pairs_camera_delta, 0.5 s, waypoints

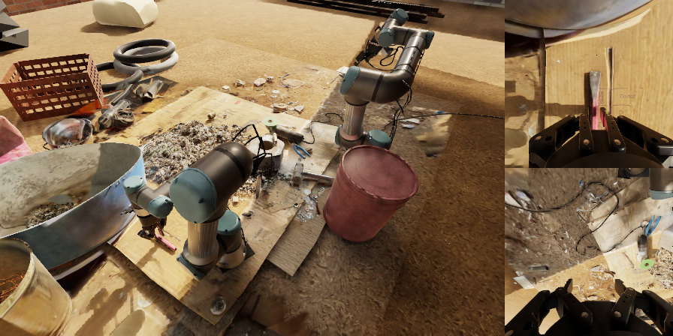R 614 -595 1539, -25 37 89, -83 39 -40, 88. L -401 291 1158, 7 76 65, 56 -57 61, 28. Camera 1042, 0 -73 -68

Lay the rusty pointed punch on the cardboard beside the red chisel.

L: position x=+0 y=-53 z=-48 rotation rx=+0.0 ry=-0.1 rz=+0.1 grip=+1
